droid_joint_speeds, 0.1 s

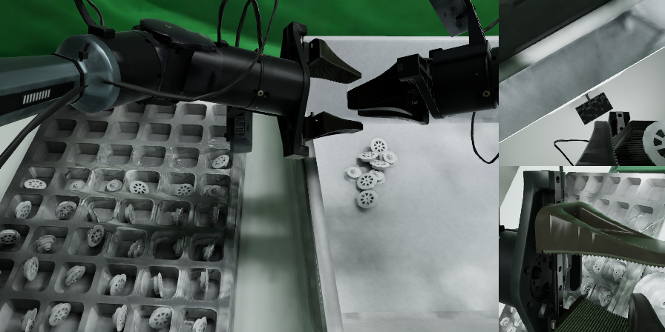R joints 6 103 -74 71 56 -49, 414 -89 186, 30 81 -51, 41 -59 -69, 19. L joints -27 118 -90 -82 43 -43, 419 -73 181, 23 -89 -39, 87 1 50, 53. Camera 29 33 509, 66 1 -75, 2 -100 1

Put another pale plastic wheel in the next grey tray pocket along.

[0.00, -0.02, 0.07, 0.03, -0.01, -0.05, 0.84, 0.01, 0.01, -0.06, 0.05, 0.00, -0.06, 0.87]
